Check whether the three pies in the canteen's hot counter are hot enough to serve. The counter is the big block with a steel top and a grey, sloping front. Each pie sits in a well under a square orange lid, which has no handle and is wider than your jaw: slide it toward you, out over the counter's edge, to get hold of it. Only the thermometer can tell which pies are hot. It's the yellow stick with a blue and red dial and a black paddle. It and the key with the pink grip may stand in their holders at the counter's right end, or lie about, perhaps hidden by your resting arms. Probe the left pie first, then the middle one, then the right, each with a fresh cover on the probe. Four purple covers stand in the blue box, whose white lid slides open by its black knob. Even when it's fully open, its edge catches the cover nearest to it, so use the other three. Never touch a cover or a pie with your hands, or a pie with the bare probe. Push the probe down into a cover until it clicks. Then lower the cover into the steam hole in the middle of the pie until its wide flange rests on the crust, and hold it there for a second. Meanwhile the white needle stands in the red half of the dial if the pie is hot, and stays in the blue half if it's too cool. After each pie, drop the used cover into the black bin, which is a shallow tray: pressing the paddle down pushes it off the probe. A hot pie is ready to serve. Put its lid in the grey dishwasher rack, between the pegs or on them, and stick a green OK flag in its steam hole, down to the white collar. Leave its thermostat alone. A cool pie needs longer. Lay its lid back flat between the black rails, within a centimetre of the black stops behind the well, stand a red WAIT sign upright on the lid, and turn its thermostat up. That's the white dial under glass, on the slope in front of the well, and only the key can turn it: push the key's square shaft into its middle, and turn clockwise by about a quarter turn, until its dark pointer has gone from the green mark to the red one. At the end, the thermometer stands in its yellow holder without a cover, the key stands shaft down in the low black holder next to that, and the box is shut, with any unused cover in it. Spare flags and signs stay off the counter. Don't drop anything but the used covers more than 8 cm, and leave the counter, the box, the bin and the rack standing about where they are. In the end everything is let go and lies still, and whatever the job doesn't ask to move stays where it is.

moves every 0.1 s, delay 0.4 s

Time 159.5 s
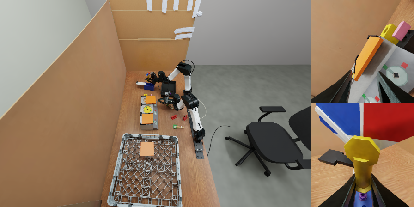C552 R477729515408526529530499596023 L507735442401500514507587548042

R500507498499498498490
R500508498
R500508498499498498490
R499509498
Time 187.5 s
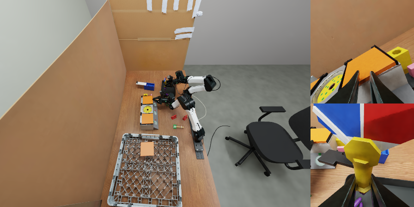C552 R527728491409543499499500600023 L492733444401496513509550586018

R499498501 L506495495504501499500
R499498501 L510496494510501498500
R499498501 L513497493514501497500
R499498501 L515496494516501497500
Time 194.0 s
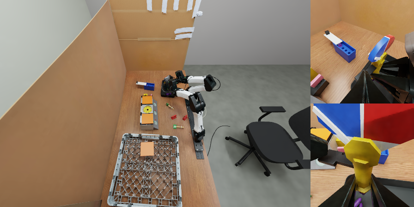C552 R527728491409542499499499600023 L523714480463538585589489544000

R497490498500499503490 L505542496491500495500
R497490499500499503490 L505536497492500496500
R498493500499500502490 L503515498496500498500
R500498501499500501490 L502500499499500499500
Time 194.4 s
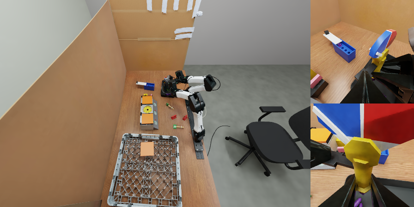C552 R527728491409542499499500600023 L523717480463538585589489543000

R500501501499501500490 L502489500500500500500
L501475501503500501500
L500459502506500503500
L499449503508500504500
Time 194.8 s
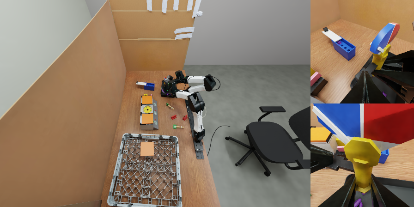C552 R527728491410543499499499600023 L523719480464539585589489543000

L499444503508500504500
L499443502508500504500
L503458493505500503500
L506469486504500502500
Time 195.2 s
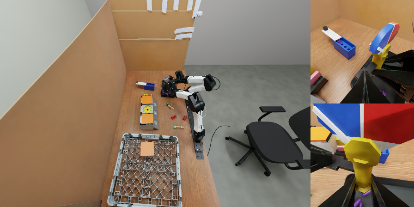C552 R527729491410543499499499600023 L523717480464540584589489543000

R496499497500499500490 L508472474502498500500
R491498495 L508478464500495497500
R481497492500498501490 L508484459497492494540
R473495490500498502490 L506489458496490491540
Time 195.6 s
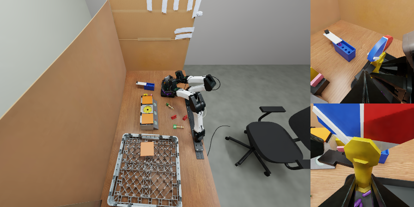C552 R527728491410543499499500600023 L524712479464539585589489543000

R477498493 L504489467498490493540
R474496493499500501490 L502494468498489492534
R467492493500500502490 L503499465496489491524
R464491491499499502490 L503500464496489491509
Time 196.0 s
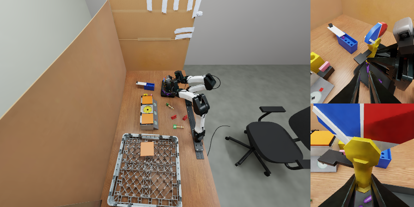C552 R521726488408539495494498600023 L528713467465549580587486547038

R464492491499499502490 L502497464497488491500
R462492490500499502490 L503498464496488491500
R463492490500499502490 L503499465496489491500
R462492489500499502490 L504499466496489491500
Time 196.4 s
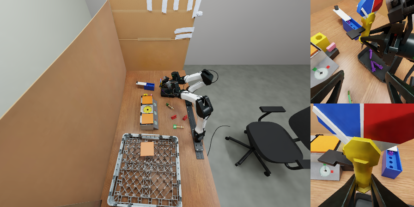C552 R512725483408537491490499599023 L530717456465560571581482556071

R461491489500499503490 L506501465496489490500
R461491489500499503490 L507501468497490491500
R461492489500499503490 L506501467496490491500
R460492488500499503490 L506503465495490490500
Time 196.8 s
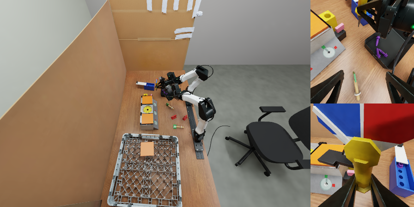C552 R500723478407534486485500599023 L532722445467572561573478565071

R462493489501498503490 L505503467496490491500
R465495489501498503490 L506503467496489491500
R467497490501499503490 L508505465495489490500
R471499491500499502490 L507504469496490491500
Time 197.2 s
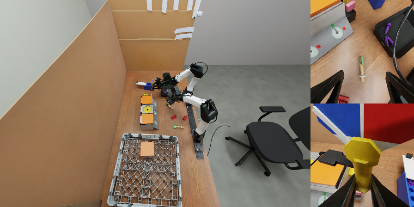C552 R487720473406530482480499598023 L535726432471582550564477573071

R479506494 L507504468495490491500
R485511497 L508506466494490490500
R490514498 L507505469495491492500
R492513499 L506506469496491492500
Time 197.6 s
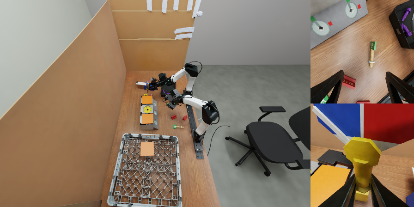C552 R476719469406526477476499597023 L538731420477589539553478582071

R493511501501501500490 L507507467495491491500
R494510501 L507506469495491492500
R496509501 L507508470494491491500
R497506501 L508511468493491490500
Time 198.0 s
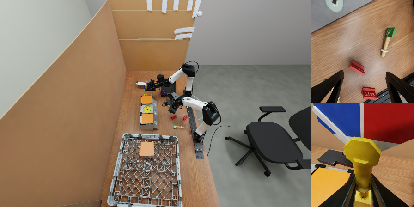C552 R473722468406525477476499597023 L540736409486595528543481588071

R497504501 L507512470493491491500
R497504501 L507514469492491491500
R497504501 L507515468491492491500
R497504501 L507516467491492491500
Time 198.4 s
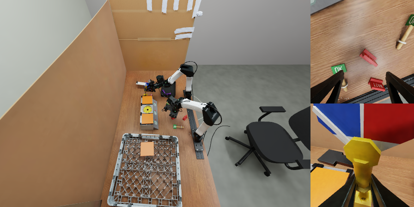C552 R473723468406525477476499597023 L543740397496598518533485593071

R497504501 L505513475493494494500
R497504501 L504514482494496496500
R497503501 L502515487495498497500
R498501501 L502516487496498498500
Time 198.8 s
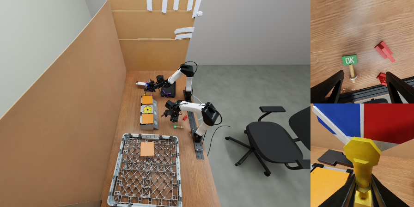C552 R473723468406525477476499597023 L545744387505599509522490597071

R498499500 L502514489496498498500
R498498500 L500510492497499500500
R498499500 L499510495
L499510496
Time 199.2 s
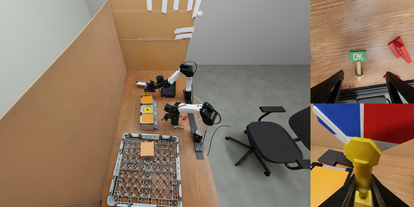C552 R472725468406526477476499597023 L547749382511599505518493598071

L500511496
L500511496
R499498500 L499509497
L499506497
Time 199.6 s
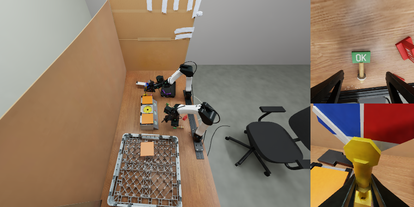C552 R472725468406526477476499597023 L547752381512599505517493598071

L498503497
L498502497
L498502497
L498502497
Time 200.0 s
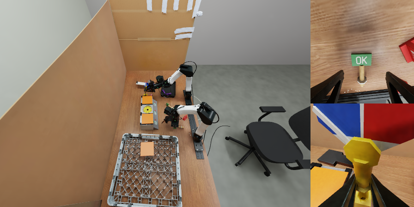C552 R472724468406526478476499597023 L548754380512599504517494598071

L498502497
L498502497
L498502497
L498502497
L499501498
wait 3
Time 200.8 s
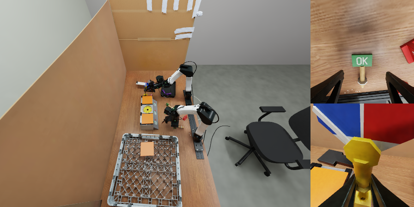C552 R472724468406526478476499597023 L547754380511599504517495598071

R499503500501499500490
R499505500502499500490
R499510499502499499490
R499514499501499497490
R500515499501499497490
R500515499500499497490
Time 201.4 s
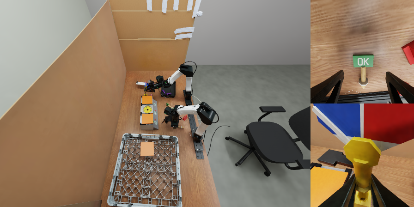C552 R472724468406525478476497597023 L547754380511599503517495598071

R500515499500499497490
R500516499500499497490
R500515499500499497490
R500515500
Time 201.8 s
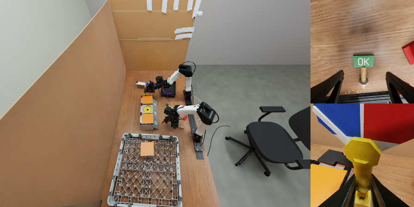C552 R471727468406527477476496597023 L547755380511599503517496598071

R500515499500499497490
R500516499500499497490
R500516499500499497490
R500515499
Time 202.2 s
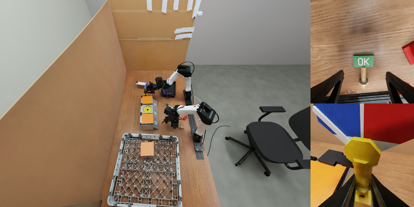C552 R471731468407529477475497597023 L547755380511599503517496598071

R501516499500499497490
R501517499500499496490
R501519499500499496490
R500520499500499497490
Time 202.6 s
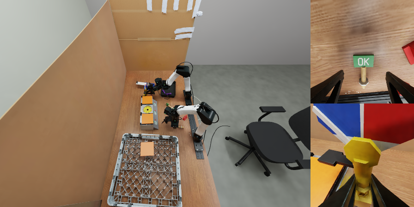C552 R471735468408531477475497597023 L547755380511599503517496598071

R502520499500499496490
R504521499500499495490
R506523499500500494490
R507526499499500493490
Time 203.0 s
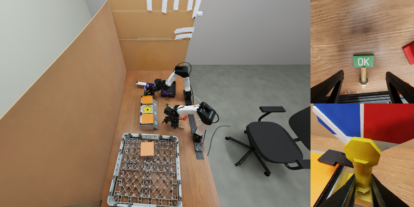C552 R470739468409533477475497597023 L547755380511599503517496598071

R508529499499500492490
R509532499499500491490
R510534499499500490490
R510534499499500490490
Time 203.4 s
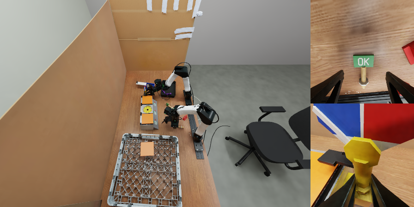C552 R470739468408533477474496597023 L547755380511599503517496598071

R510534499499500490490
R510534499499500490490
R510534499499500490490
R510534499499500490490
R510534499499500490490
R510534499499500490490
R510534499499500490490
R510534499499500490490
R510534499499500490490
R510534499499500490490
R506519500499500495490 L501502501501499498500
R501505501500500499490 L501503502
R497491502501500502490 L502504503501499497500
R496489502501500503490 L502503502501498497500
R496489502501500503490 L502505502501498497500
R496489502 L502506502500497496500
R496489502501500503516 L502512502499499495500
R496489502501500503516 L503516502499500494500
R496490502501500503513 L502517503499500494500
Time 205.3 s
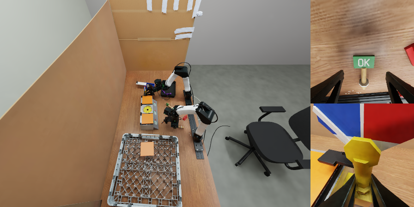C552 R470739468408533477474496597023 L548756380513599502517496599071

R501496501 L502517503500500494500
R510495503 L501511503501500496500
R518493505500500499500 L500504503
R530487507 L500500503502500499460
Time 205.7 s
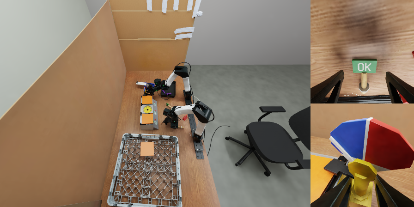C552 R469736468408531477474494596038 L548761379518598499516499599071

R541485508 L500499503502500499460
R548488509499499497510 L500499503502500499460
R551493506499497496510 L500499503502500499460
R535491511499498498505 L500499503502500499460
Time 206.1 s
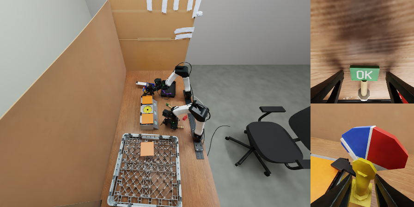C552 R471733468407530477474493596038 L549764379520598498516499599052

R519486517500500500500 L500499502502500499460
R501497526498504497500 L497490504502500501490
R489504530497506494500 L493481506503500502490
R484506529497507494500 L490477508504500504490
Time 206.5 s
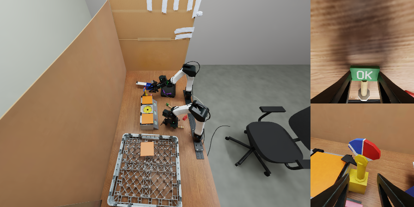C552 R483725472407529478475492596047 L549764379520598498516499599043

R481512529496507493500 L487470509505500505490
R478513531496508493500 L489465508504500505490
R475511535496510493500 L490464507504500505490
R474510536496511493500 L486466507505501509490
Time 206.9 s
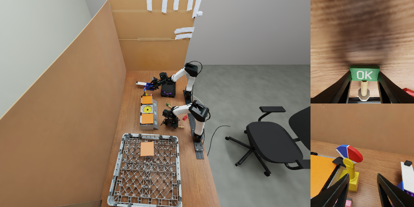C552 R480722480406530483480493598047 L549762379522598498516499599043

R473509537496511493500 L482468508505501512490
R474510538496511494500 L481469507504502514490
R474510538496511494500 L478468509505502516490
R475512538496511493500 L475466510506502519490
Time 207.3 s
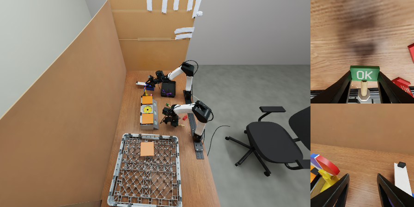C552 R470723488407534489486494599047 L548754380520598499515498599043

R475511538496511493500 L473465512506503520490
R475511538496512494500 L473464513506503521490
R475511539496512494500 L473463513506503521490
R475512539496512494500 L475463512506503520490
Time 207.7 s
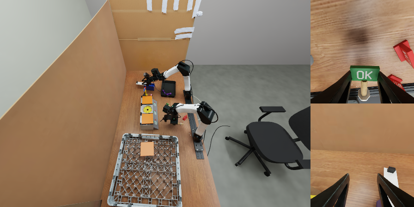C552 R459722498407538496494496600047 L544748382510599504516495599043

R475514540496512494500 L474459512507503522490
R475515540496512494500 L473457513507503523490
R482516534496510494500 L477461511506503520490
R489522528497509495500 L476458511506503522490
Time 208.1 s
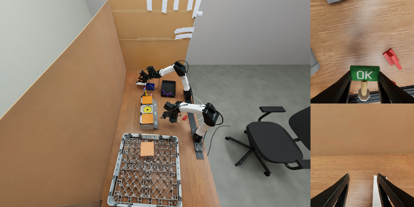C552 R448721508409541504503497600047 L538740385493599510519492598043

R492527524497507496500 L474454512507504524490
R500541517496506494500 L474457511506504525490
R508553511495505492500 L477463508505504524490
R510543509495504493500 L477465509504504524490
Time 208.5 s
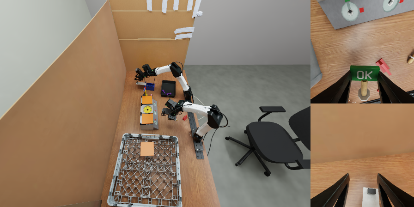C552 R439722516411543511511497599047 L531732388475595517522489597043

R512536507495503493500 L477467508504504524490
R511531507495503494500 L476470509504504524490
R511530507496503494500 L476472510504505524490
R511530507496503494500 L475479511502504522490
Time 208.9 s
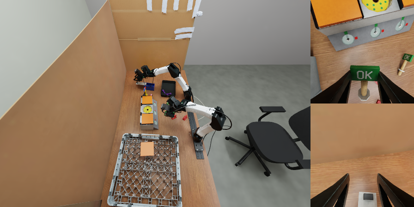C552 R437728519411544514514497599047 L522721393453584527529486595043

R511530507496503494500 L474485511502504521490
R511530506496503494500 L471489511502503521490
R511530506495503494500 L470496511501503520490
R509525506496502495500 L469502511501503519490
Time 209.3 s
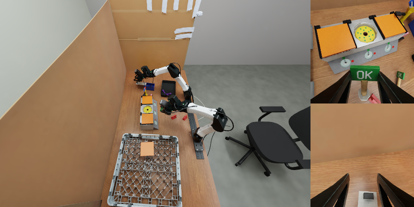C552 R437728519412545514514497599047 L512713398434566536536486592043

R508520505497502496500 L467503510501502519490
R507519504497501496500 L466505511501502519490
R507518504497501496500 L466506513501503519490
R507518504497501496500 L467502514502503519490
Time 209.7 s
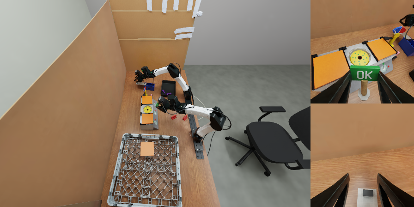C552 R438731519412546514515498599047 L501707405420541544544488589043

R507518504497502496500 L470497514502503517490
R507518504497502496500 L478495511501503513490
R507518503497501496500 L482498509501503510490
R507518503497501496500 L485498508502502509490
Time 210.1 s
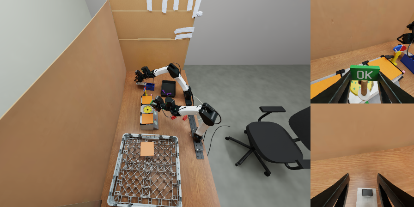C552 R438731520413546514515498599047 L488706410413516547547493588043

R507518503497501496500 L487503507501502508490
R507518503497501496500 L490502505500501505490
R507518503497501496500 L493500502499501503490
R507518503497502496500 L495497500500501503490
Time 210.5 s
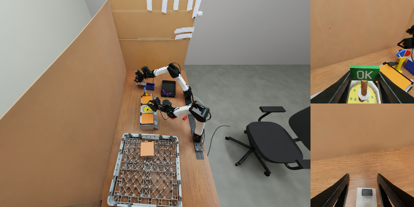C552 R438731520413546514515498599047 L483709413413506549549497587043

R507518504497502496500 L496497500500500503490
R507518503497502496500 L497501500
R507518503497501496500 L498504499
R506518503497501496500 L498505499
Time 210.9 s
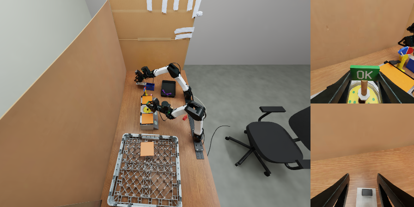C552 R438731520413546514515498599047 L481713414414505550550498586043

R506518503497501496500 L499508499
R507518503497501496500 L500508498
R506518503497501496500 L500505498
R507518503497501496500 L500503498
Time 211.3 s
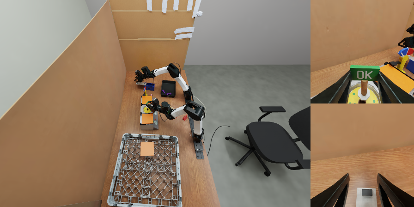C552 R438731520413546514515498599047 L481714414414503550550498586043

R507518503497501496500 L499501499
R507518504497501496500 L499501498
R507518504497502496500 L499501498
R507518504498502496500 L499501499
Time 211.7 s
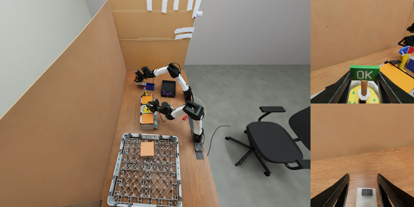C552 R438731520413546514515498599047 L481715414414503550550498586043

R507518503497502496500 L499501499
R506518503497501496500 L499501498
R506518503497501496500 L499501498
R506518503497501496500 L499502499
R506518503497501496500 L499501499
R506518503497501496500 L499501498
R506518503497501496500 L499501498
R506517503497501496500
R507518503497501496500 L499501499
R506516503498501496500
R506515502498501496500 L499501498
R505514501498501497500
R505514501498501497500 L499501498
R506514501498501496500
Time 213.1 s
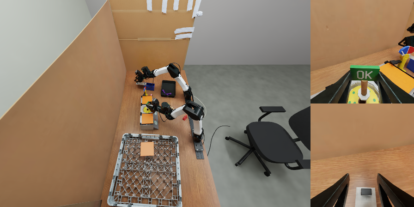C552 R439732520413547515516498599047 L481715414414503550550498586043

R505514501498501497500
R505514501498501497500
R505514501498501497500
R505513501498501497500
R505513501498501497500
R505513501498501497500
R505513501498501497500
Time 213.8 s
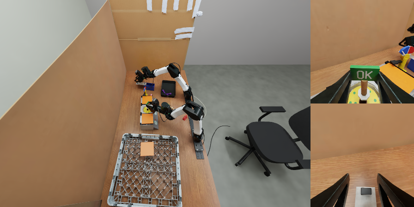C552 R439732520413547515516498599047 L481715414414503550550499587043

R505513501498501497500
R504511501498500497500
R503508501
R502504501
R501502500
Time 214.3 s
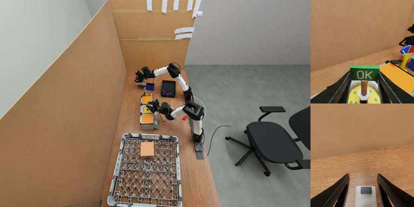C552 R439733520413548514516499599047 L481715414414503550550499586043

R501502500
hold
R501502500 L499506501499500499490
R501502500 L498511501499500498490
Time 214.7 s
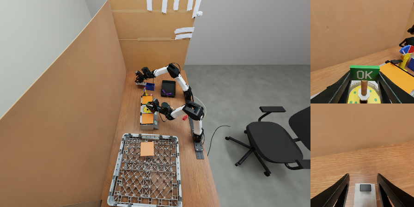C552 R440735521414549514516499599047 L481715414414503550550499586043

L498513501
L498509500499500499490
L499508500499500499490
L499509501499500498490
L499512501
L499514501498500498490
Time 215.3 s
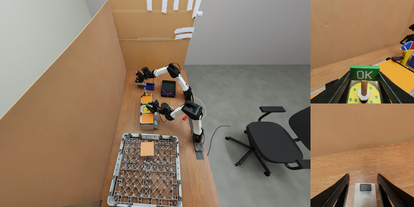C552 R440735521414550514516499599047 L480719414414506550550499586043

L499514501
L498512501
L500516500498499497490
L501519499497499495490
